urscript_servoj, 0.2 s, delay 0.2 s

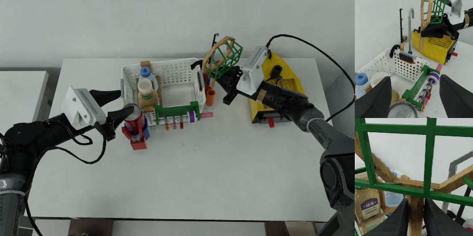R joints 6 110 -66 -68 -58 44, 453 -71 228, 53 84 -10, 85 -53 4, 14. L joints 11 70 -50 -81 62 97, 315 164 304, 59 -75 -29, -78 -62 0, 49. Camera 3 14 854, 44 3 -90, 2 -100 -3
servoj([0.1115, 1.9126, -1.1552, -1.1790, -1.0051, 0.7700]) # right
rq_move(214) # right
servoj([0.1868, 1.2276, -0.8680, -1.4073, 1.0794, 1.6902]) # left
rq_move(114) # left

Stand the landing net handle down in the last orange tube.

servoj([0.1123, 1.9398, -1.1513, -1.1707, -0.9820, 0.7828]) # right
rq_move(255) # right
rq_move(115) # left
